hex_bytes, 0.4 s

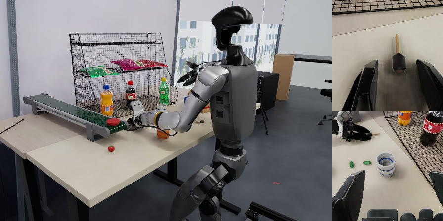R 87 284 1307, -85 42 -33, -36 0 93, 70. L -156 434 1115, -50 40 77, 84 0 54, 39. Camera 443, 0 32 95, 100 -1 0

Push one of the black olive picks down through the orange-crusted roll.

80080080080080080024F8008008007F8800800FFF
